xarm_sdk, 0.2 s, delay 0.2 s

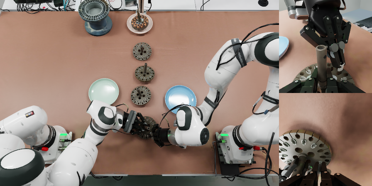R 8 -40 52, 8 59 -80, -92 -27 -29, 8. L 52 -19 56, -24 -83 -51, -92 35 -15, 18. Camera -93 25 1043, 34 0 -94, 0 -100 0
right.set_servo_cartesian([7.7, -40.5, 52.3, -159.8, 31.5, -62.9])
right.set_gripper_position(77)
left.set_servo_cartesian([51.5, -19.4, 56.1, -163.6, -58.2, -125.0])
left.set_gripper_position(171)

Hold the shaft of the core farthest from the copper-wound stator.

right.set_servo_cartesian([5.3, -44.8, 51.4, -160.3, 31.4, -62.9])
right.set_gripper_position(0)
left.set_servo_cartesian([51.3, -19.5, 56.1, -163.6, -58.2, -125.1])
left.set_gripper_position(1)
